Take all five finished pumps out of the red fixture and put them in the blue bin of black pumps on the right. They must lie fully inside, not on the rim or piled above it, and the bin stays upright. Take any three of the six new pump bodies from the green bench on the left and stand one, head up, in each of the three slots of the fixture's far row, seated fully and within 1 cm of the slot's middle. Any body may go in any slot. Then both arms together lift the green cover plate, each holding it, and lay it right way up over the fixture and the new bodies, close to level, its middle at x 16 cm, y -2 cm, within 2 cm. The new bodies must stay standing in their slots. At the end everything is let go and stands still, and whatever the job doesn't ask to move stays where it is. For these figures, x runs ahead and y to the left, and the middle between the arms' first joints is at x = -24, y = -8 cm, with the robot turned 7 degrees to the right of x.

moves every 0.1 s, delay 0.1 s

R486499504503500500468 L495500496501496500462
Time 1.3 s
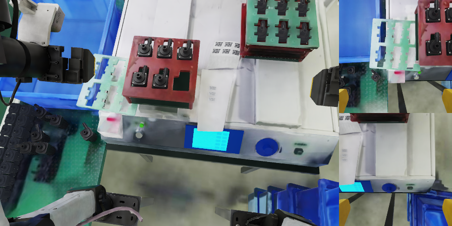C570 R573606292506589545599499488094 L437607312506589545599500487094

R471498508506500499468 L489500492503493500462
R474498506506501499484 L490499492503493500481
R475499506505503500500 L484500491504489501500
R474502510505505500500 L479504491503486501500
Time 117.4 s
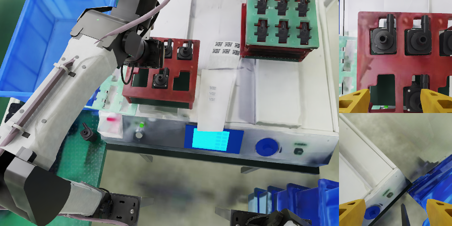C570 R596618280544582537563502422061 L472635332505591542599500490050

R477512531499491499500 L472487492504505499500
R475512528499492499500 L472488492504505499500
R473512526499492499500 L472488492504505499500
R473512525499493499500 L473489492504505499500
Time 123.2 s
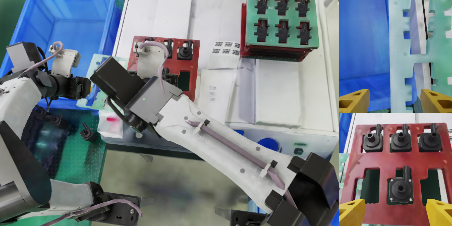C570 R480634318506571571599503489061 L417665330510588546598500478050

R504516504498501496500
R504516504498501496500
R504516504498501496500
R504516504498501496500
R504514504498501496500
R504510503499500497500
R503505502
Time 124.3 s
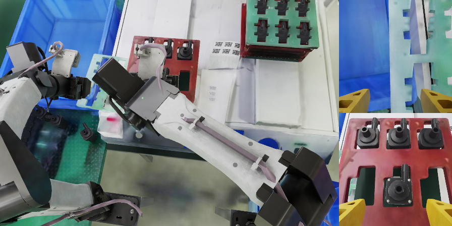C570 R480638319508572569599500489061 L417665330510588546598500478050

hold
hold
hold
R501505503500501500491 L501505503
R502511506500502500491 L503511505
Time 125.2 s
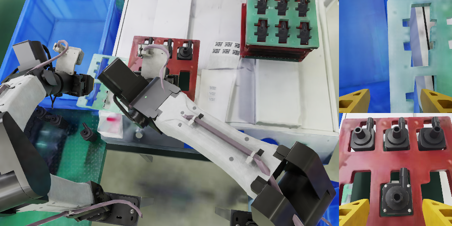C570 R482642322509571570599501487053 L418668334511587548597501477050

R500512504 L501514496
R500513504 L502514495
R500514503 L503518492496499499500
R500514502 L503519491495499499500
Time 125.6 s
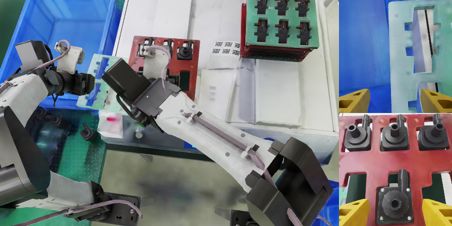C570 R482645323509571570599501486053 L418669336510586549597502477050

R499513502 L503518491496499499500
R499511501 L503516491496499499500
R499510501 L503515491496499499500
R499508501 L502515490496499499500
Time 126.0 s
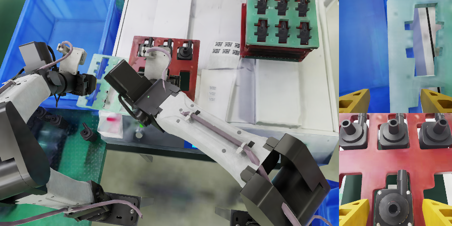C570 R482648324510571570599500486053 L418672337511587549597501477050

R498507500 L502513490496499500500
R498507499 L502512489496500500500
R498506499 L502511489496499500500
R498506499 L502511489496499500500
R498505499 L502511489496499500500
R498505499 L501511489496499500500
R498505499 L501511489496499500500
R498505499 L501511489496499500500
R498505499 L501511489496499500500
R498505499 L501511489496499500500
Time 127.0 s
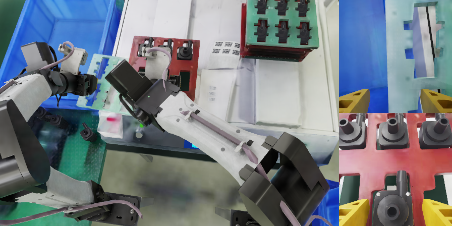C570 R483649325510571570599500486053 L419673337511587549597501477050

R498504499 L501511489496499499500
R498503499 L501508492497499500500
R498503499 L500505495
R498503499 L500503496
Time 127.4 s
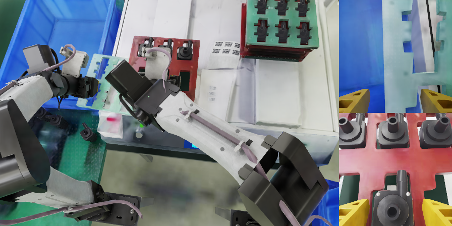C570 R483649325510571570599500486053 L419674335511588547597500477050

R498503499 L500503496
R498503499 L500503497
R498503499 L500503497
R498503499 L500503497
R498503499 L500503497
R498503499 L500503497
R498503499 L500502497
R498503499 L500501498
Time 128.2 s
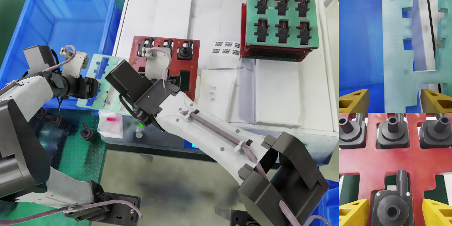C570 R483649325510571570599500486053 L419675334510588546597500477050

R499503500
R499502500
R499502500499500500460 L500500499500500500460
R499502499499500500460 L500500499500500500460
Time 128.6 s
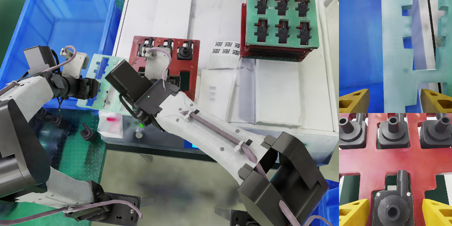C570 R482649325509571570599500487046 L419675334511588546597500477041

R500502499499500499461 L499500500500500500470
R501502499499500499461 L498500499500500500469
R501502499499500499461 L498500499500500500469
R501502499
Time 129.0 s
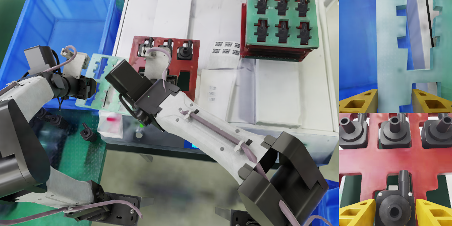C570 R482649325509571570599500487040 L419675334511588546597500477032

R501502499
R499487501501500501490
R497472503503500503490
R495462505504500504490
R496449504505501505490 L499493499501500502490
R498436504507501505490 L497486499503500504490
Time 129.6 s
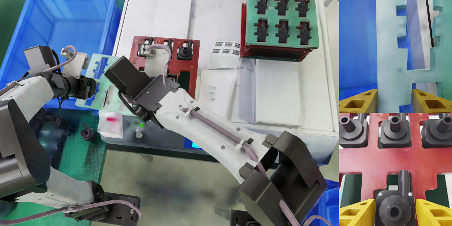C570 R482647325509573567599500487040 L419675334511588546597500477032

R498443504508502505490 L497486499503500504490
R498440502509502506490 L489487491503497505490
R500434499509502505490 L481486484503494505490
R499428498509501506490 L476486480504492505490
